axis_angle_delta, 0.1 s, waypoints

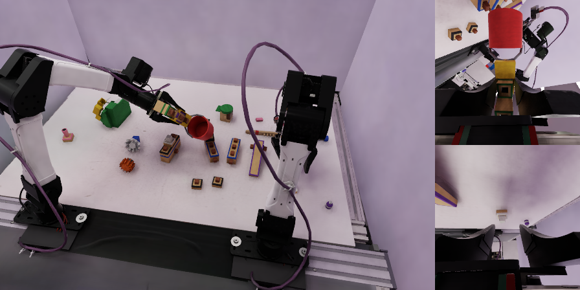R 241 -371 60, -21 -12 -97, 27 -96 6, 61. L 281 -7 189, -12 -92 -38, 70 -35 63, 39. Camera -346 -219 727, 70 11 -71, 15 -99 0

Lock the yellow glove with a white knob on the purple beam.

right position: -1.5 0.8 -1.8; rotation: 0.42 0.90 0.10 4.7; gripper: 6.1
left position: 0.0 0.0 0.1; rotation: -0.62 -0.19 -0.76 0.6; gripper: 2.7
